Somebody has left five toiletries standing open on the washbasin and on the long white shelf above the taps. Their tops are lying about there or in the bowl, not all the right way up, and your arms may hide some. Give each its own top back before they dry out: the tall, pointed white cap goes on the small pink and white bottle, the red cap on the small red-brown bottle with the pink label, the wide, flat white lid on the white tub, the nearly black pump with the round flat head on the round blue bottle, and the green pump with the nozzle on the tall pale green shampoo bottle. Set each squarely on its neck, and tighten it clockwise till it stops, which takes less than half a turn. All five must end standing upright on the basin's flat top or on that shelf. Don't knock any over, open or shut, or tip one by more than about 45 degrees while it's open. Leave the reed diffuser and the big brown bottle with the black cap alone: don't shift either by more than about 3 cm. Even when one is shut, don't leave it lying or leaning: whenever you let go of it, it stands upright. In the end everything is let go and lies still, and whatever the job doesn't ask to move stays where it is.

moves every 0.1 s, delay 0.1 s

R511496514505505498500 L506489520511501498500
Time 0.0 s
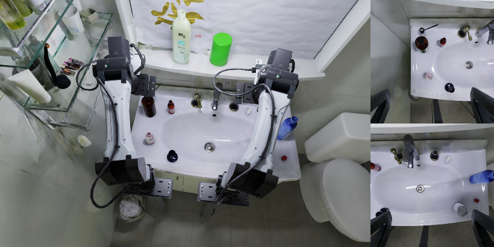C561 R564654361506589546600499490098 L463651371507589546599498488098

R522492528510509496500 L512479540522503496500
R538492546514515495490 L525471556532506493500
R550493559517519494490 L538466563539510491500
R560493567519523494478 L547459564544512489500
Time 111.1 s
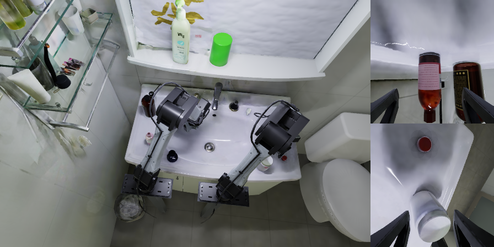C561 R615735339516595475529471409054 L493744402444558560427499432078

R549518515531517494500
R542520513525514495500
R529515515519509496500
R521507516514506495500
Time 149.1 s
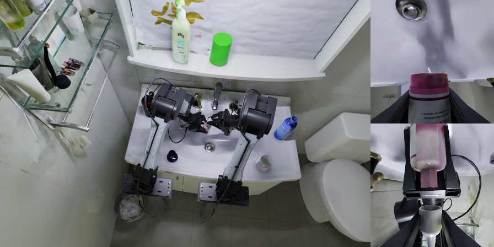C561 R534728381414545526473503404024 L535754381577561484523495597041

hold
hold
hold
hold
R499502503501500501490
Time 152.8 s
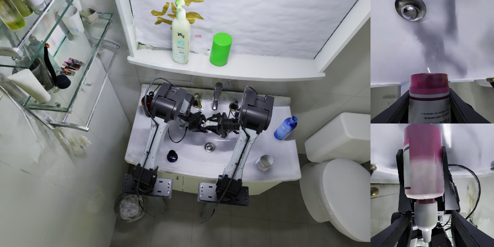C561 R532735381412540524474502403048 L535754381577562484523495597041

R525490488503497497500 L499501498
R524489486510492492500 L497503494496499503490
R518490482515486488500 L496505491494499505490
R505485479523476482500 L497506483490500509490
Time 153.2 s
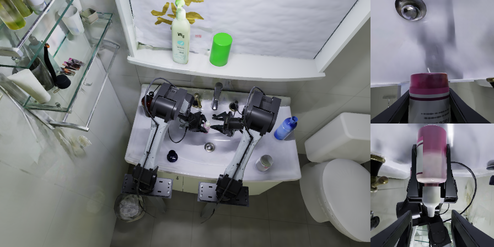C561 R539732380412541525477510403048 L535754381577562484523496597041

R496479479531469478500 L498507478487501512490
R491471479539463476500 L501503472487504513490
R488466480544459475500 L503500469488507512490
R486467479545456475500 L499496463492511509490
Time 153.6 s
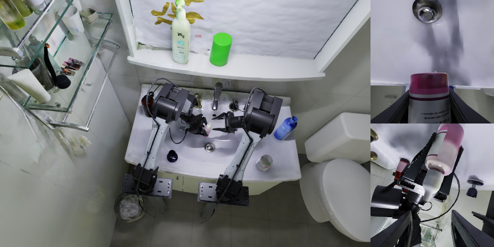C561 R538726375414549515507540409048 L536755375572566476526507596041

R487470477544454476500 L495491461496514506490
R488472476543453477500 L489484457502519501490
R490473476543451478500 L484478454507522496490
R491474478542449479500 L479476447511527492490
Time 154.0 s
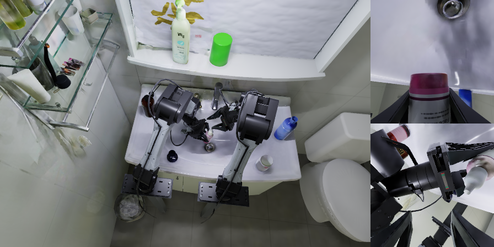C561 R532716370421561504550568447048 L535752365565567465539510592041

R492474480542447479500 L476477444513530489490
R493474485541444480496 L472479439515533488490
R495473490541442480500 L470481435515535487490
R497472495539440480500 L466484433514537490490
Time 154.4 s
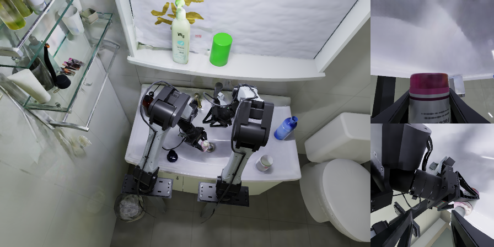C561 R528708365432573493572568509046 L529745348561566457563492577041

R497472496537438480500 L464488434513539493490
R497472499536436480500 L461493438511541500490
R498472501534434480500 L457496440509542506490
R498471503533435480500 L453497448508545512490
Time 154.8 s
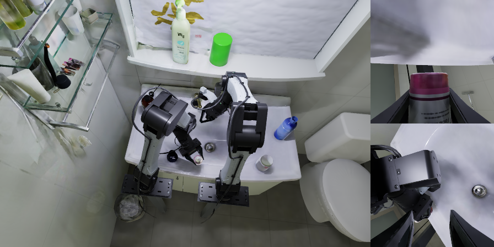C561 R524701365450586487555543572045 L521740329548569446585478547041

R498470505531436480500 L449496455506546517490
R497470504528444483500 L449492468506549522490
R496471504524452485500 L449487478506551525490
R500477502518466488500 L455479494507555524490
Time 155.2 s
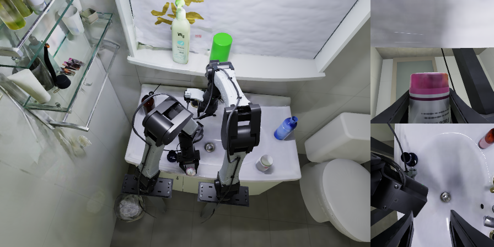C561 R520694368470595489504513599045 L511740317512578439599486502041

R503482502513477491500 L458474505506557523490
R507487501509488494500 L463469514504561520490
R508488501507494495500 L465467519501563520490
R507489500506497496500 L469467524497566518490
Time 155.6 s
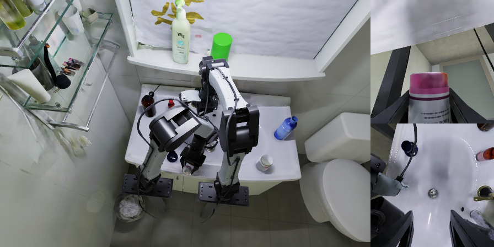C561 R519692368477597492482504598045 L508734319471584454585501448041

R506489500506498497500 L472467528494567516490
R505489501505498497500 L476469533490568515490
R505489500505499497500 L481471536488569514490
R504491501504499498500 L485474541486568514490
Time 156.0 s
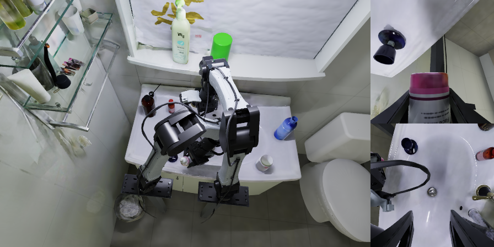C561 R520691368478597493480502598045 L507726326447583481538503408041

R502494500503499499500 L488477544486567515490
R501497501 L492479549489564517490
L496480553492562518490
L503479559498557520490
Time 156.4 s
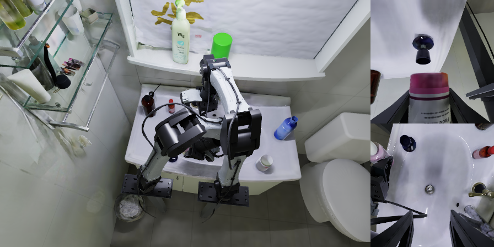C561 R521689369480598496479499598045 L506722337439579507478492403041

L509479564503553521490
L515476567509547522490
L517475568514542524490
L517477560516534524490
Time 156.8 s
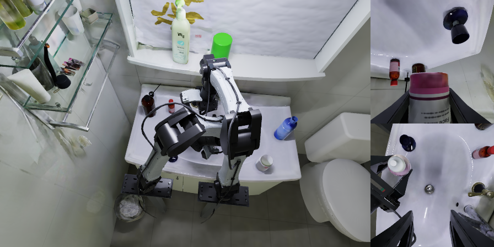C561 R521689369480598497479499598045 L510717355441569542432487427041

L516480552516528523490
L511484539513519519490
L507487529511513515490
L503489519508508511490
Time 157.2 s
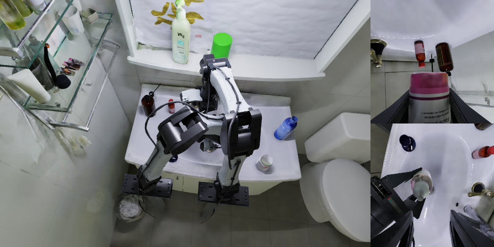C561 R521689369480598497479499598045 L514714365444557560421484441041

L500492513506505509490
L498494510505504508490
L498495509505503507490
L498495508505502507490
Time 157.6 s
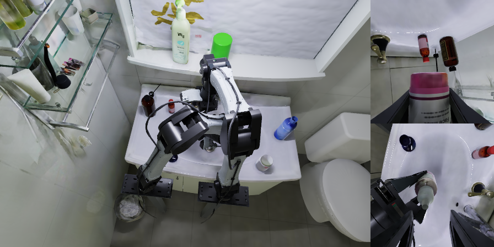C561 R521689369480598497479499598045 L515713368445554563419483444041

L497495508505502507490
L497496507504501506490
L497496504503501505490
L498496502502501503490
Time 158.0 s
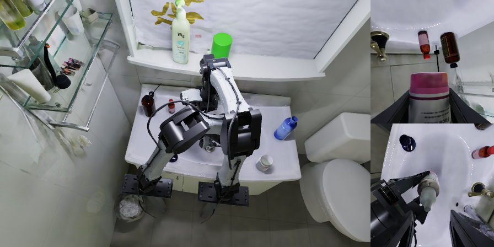C561 R521689369480598497479499598045 L515713369444550566419482444041

L498497500
hold
hold
hold
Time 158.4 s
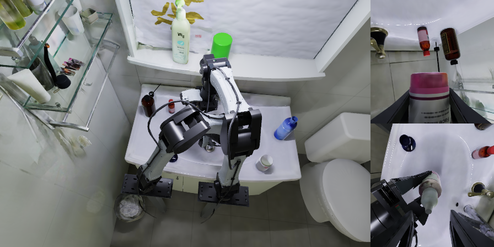C561 R521689369480598497479499598045 L514712370443548567419481444041

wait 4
R498505503502501500500
R496509507505501501500
R495518503504501501500
R494523498502501500500
